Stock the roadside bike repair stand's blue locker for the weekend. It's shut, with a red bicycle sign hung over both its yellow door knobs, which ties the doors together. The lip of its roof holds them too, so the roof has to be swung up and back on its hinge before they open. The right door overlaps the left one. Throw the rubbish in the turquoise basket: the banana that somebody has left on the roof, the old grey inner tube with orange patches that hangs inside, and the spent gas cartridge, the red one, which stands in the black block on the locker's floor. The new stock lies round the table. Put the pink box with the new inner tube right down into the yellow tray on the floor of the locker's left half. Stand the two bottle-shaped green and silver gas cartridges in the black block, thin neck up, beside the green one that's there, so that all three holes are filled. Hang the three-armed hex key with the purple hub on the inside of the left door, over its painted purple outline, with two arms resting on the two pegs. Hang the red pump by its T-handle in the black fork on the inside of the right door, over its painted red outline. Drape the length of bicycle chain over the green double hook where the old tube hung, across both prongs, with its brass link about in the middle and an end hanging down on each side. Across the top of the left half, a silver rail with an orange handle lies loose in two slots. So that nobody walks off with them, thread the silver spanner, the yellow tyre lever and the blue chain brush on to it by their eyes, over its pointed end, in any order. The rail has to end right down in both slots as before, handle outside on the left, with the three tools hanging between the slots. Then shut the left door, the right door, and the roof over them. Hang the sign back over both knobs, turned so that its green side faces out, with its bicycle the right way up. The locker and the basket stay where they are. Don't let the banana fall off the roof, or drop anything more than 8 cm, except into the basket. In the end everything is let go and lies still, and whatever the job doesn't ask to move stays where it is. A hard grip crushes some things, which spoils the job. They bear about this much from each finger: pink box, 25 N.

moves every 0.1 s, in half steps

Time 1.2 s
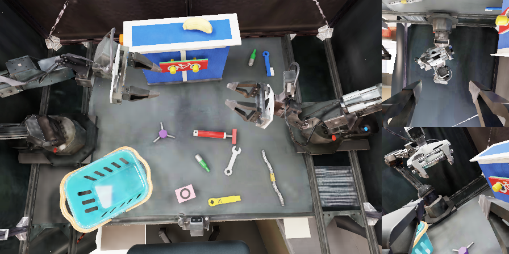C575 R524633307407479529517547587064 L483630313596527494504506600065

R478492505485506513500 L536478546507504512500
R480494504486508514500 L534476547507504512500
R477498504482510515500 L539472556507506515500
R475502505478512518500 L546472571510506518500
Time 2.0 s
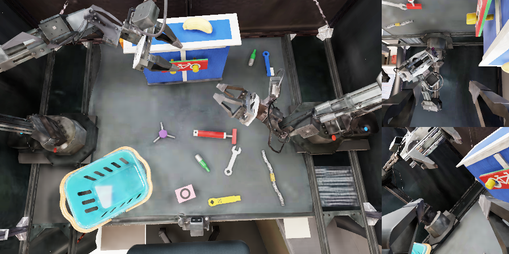C575 R518639312415477547521567571064 L495629332586549488512504599065

R485500497487506513500 L521468556508504509500
R486502499486506512500 L513470557508504509500
R484508503482510515500 L512466568507504512500
R481512503478512518500 L511466585508504516500
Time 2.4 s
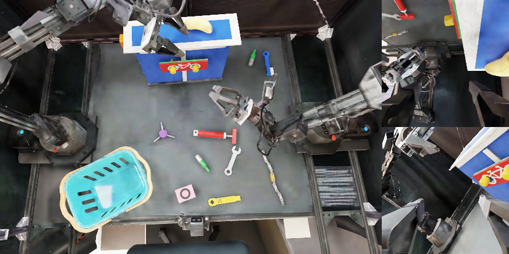C575 R516643314420477556521576562064 L498629342579559485516504599065

R486502499487506513500 L505466559508502509500
R486504499486506512500 L499468558508504509500
R483508501482510515500 L497468568509506514500
R483512504480512517500 L494470580510506515500
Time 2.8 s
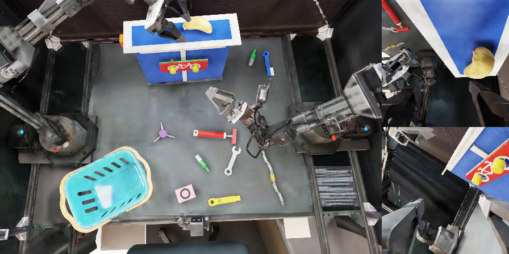C575 R514647316425478562521582554064 L499629352573567483520504598065

R483514504476512518500 L490480584510506518500
R482520507474514519500 L491490580510506518500
R483514504478512518500 L494490565509506514500
R481518508476514518500 L495478538509502505500
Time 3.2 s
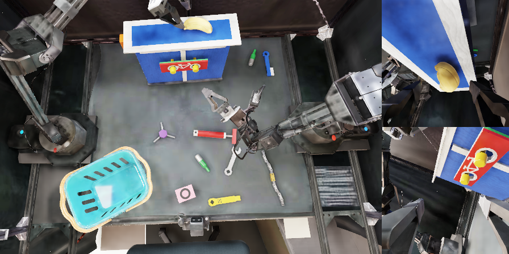C575 R512653319433482572518590539064 L498633366561577481524505597065

R479522512470518520500 L496468514506500498500
R476526518467520523500 L500460503506500495500
R474528519467520523500 L502460499506498492500
R473524530467522523500 L500462497506498492500
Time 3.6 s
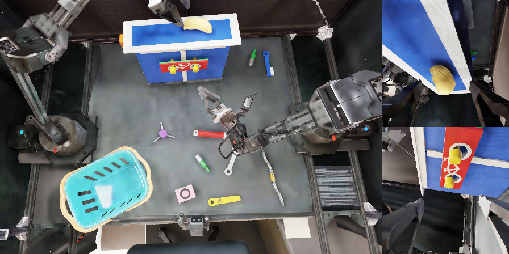C575 R508661323445492583510598516064 L497634368559578481524505597065

R474516535468520521500 L499462498506498492500
R481502527477514516500 L497464497505498493500
R481490524488506510500 L499470496503500495500
R481484524495502507500 L499480498
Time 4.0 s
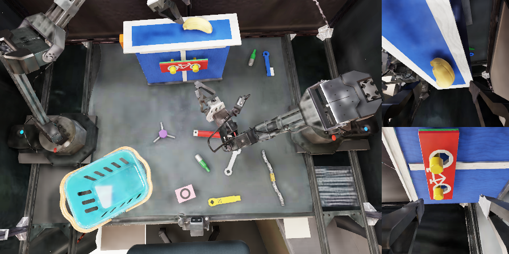C575 R505665328453499588504600503064 L497630368561577483524502597065

R481482524 L500488497
R483480520 L500494500
R483478517
R482478513
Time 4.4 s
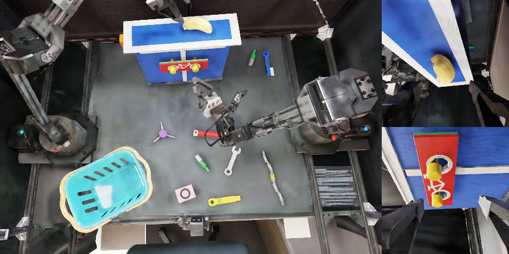C575 R503665332454500589504600502064 L497629367562577483524502597065

R485480513
R483478511
R485476507499498506500
R487476503
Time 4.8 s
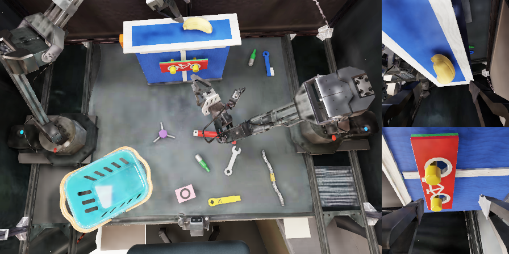C575 R502665334454500589504600502064 L497629367562577483524502597065

R490476501
R492476499
R492476496
R492476499
R493478498
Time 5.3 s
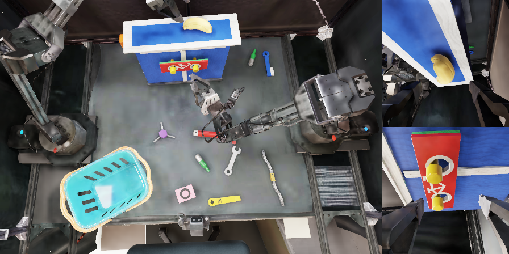C575 R501665334453500588503600502064 L497629368562577483524502597065

R496480498
R497484500
R500490500
R500496500
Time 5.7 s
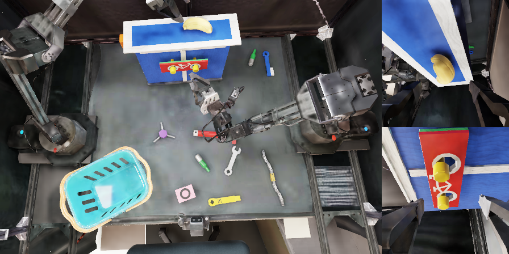C575 R501663334453499588502600502064 L497629368562577483524502597065

hold
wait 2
R490498522 L520526493
R477496545 L538546486
R479498546 L538550486
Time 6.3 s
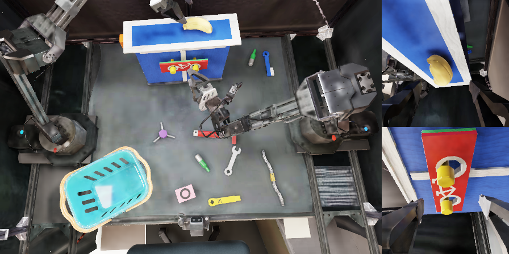C575 R499662337453499588501600502064 L499631368563576485523501597065

R474502550 L546560480
R467504551 L548570483
R472510539 L538560486
R486512524 L521538488
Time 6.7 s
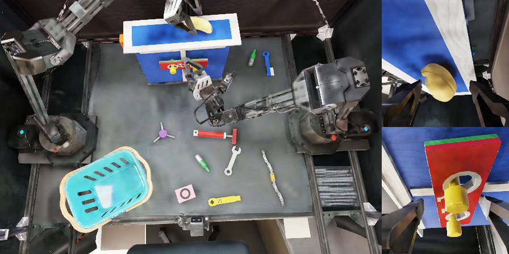C575 R495660346454498589500600502064 L507639366563576484523501597065

R494514505 L506520492
R495514497 L502516496
R496514495 L501514494
R496512495 L501514494
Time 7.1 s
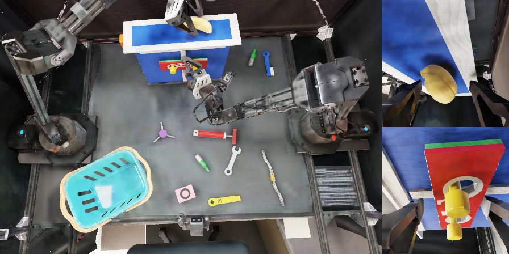C575 R495660347454498589501600502064 L507640365563576484523501597065

R496514495 L501512494
R496510495 L501510494500502503460
R499508498 L503508495498502501460
R497504497 L500502497500502500470
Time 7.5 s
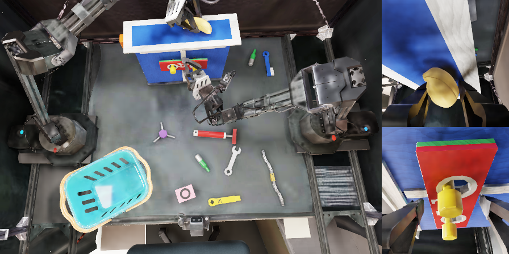C575 R494661347453499589502600502064 L508641365562577484524502597033

L500502500500500500488
L500502500500500500490
L500504500498500501490
L498502501500500500490
R499498498500500500474
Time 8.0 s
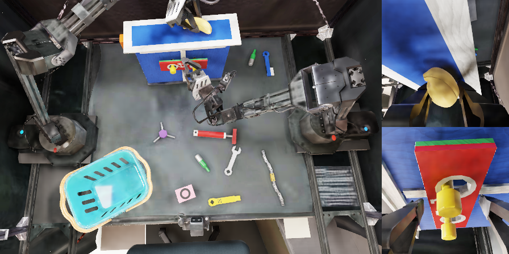C575 R494661347453499588502600502058 L508641365562577483524502597031

R499498498500500500474
R500500497500498500485
R500502497500500500489
R503500500500500500489
R503500500500500500489
R503494503
R505488509
R506488508
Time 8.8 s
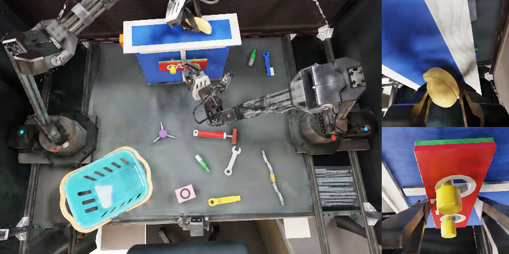C575 R494661346453499588502600502050 L508641365562577483524502597031

R505488506
R506490508 L500480503
R506488508 L500466500
R506490508 L501456502
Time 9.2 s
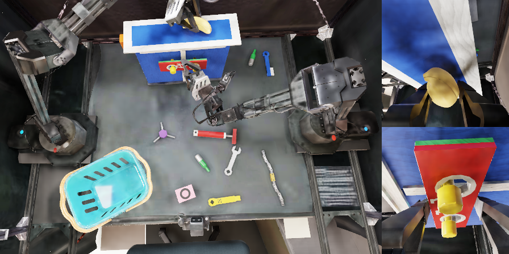C575 R494661346453499588502600502050 L507640365561577482525503597031

R506490508 L503452503
R505494506 L503456503
R504496505 L503460503
R504498505 L501462502
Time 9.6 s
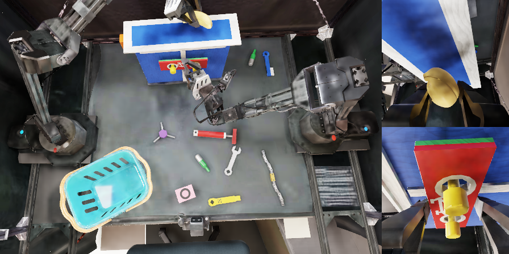C575 R494660347453499588502600502050 L508635365561577482525503597031

R504498505 L500466503
R500500503 L501468502
R498500494 L503474503
R500500487 L501480504
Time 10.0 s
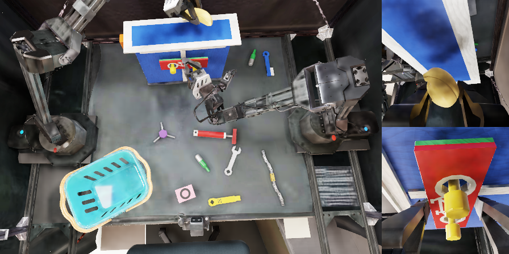C575 R495660347453499588502600502050 L508632365561577482525503597031

R498502488 L501484502
R497498490 L500486503
R497500490 L501484504
R497500490 L500486503
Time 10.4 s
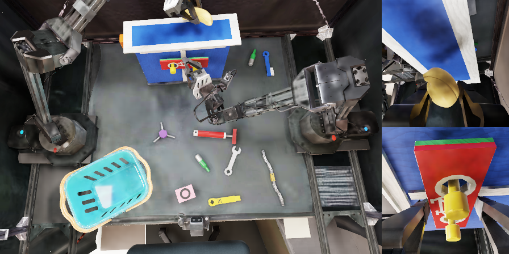C575 R495660347454499589502600502050 L508632365561577482525502597031

R497500490 L500488503
R498500491 L500490503
R499500496 L500490503
L498496501
